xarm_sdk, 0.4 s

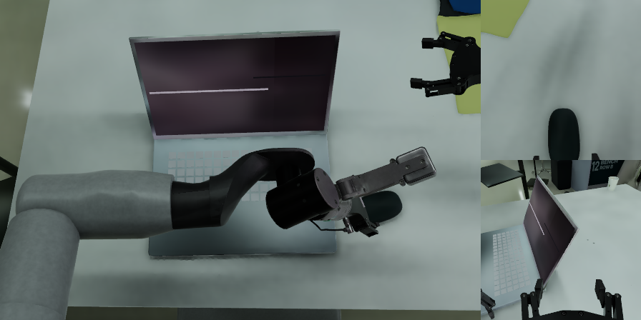R 523 -256 246, 31 88 -37, 94 -33 0, 70. L 333 -185 76, 18 -53 -83, -95 -32 1, 70. Camera 138 4 864, 33 4 -94, 3 -100 -4
right.set_servo_cartesian([523.4, -256.1, 245.8, 179.3, -68.4, 71.3])
right.set_gripper_position(840)
left.set_servo_cartesian([332.6, -184.7, 76.3, 179.5, -34.2, -70.9])
left.set_gripper_position(842)

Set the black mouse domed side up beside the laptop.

right.set_servo_cartesian([523.3, -256.0, 246.0, 179.6, -68.4, 71.0])
right.set_gripper_position(849)
left.set_servo_cartesian([331.6, -165.2, 97.7, 179.5, -35.6, -70.7])
left.set_gripper_position(848)
